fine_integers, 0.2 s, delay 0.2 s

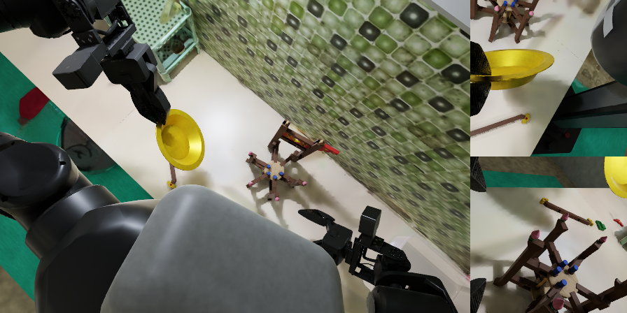R 207 -112 148, -21 79 -57, 79 -21 -58, 92. L 172 273 309, -25 -50 -83, -60 75 -27, 6. Camera 160 37 851, 11 10 -99, 67 -74 0
20744,-11224,14812,-19004,-11017,-2961,9240,17242,27336,30904,7912,-25445,5890,640

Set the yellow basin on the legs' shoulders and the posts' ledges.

20763,-11241,14806,-18999,-11023,-2968,9239,22716,16955,26546,2005,-25657,10091,0
